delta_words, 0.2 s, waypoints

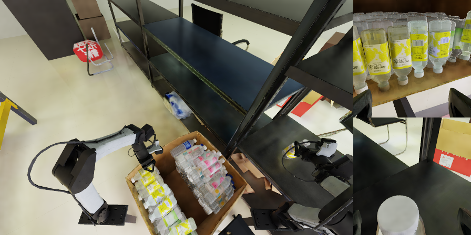R 656 639 333, 17 28 95, 99 -5 -16, 91. L -152 742 264, 22 93 -31, 55 -38 -74, 72. Camera 791, 0 78 62, 100 1 0

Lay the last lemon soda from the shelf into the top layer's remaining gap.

R left 2 down 20 away 5 tipaway 2 open 1 L right 0 open 1
